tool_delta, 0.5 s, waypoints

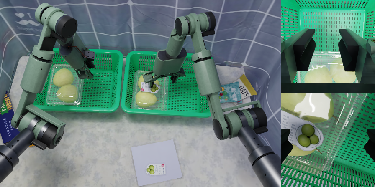R 78 1086 551, -12 99 -4, 96 12 27, 75. L -180 1017 568, 22 98 3, -3 4 -100, 28. Camera 1180, 0 91 42, 100 0 0

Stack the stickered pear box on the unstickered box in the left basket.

R502502526500500500500 L500500500500500500502
